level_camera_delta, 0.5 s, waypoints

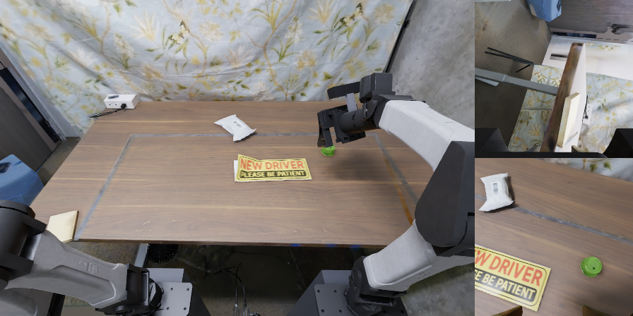R 279 468 512, -24 71 66, 94 0 33, 73. L -487 611 227, -56 37 74, -28 -93 26, 39. Camera 623, -1 72 69, 100 2 0

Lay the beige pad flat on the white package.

R500500500500500500501 L449505539499499505501
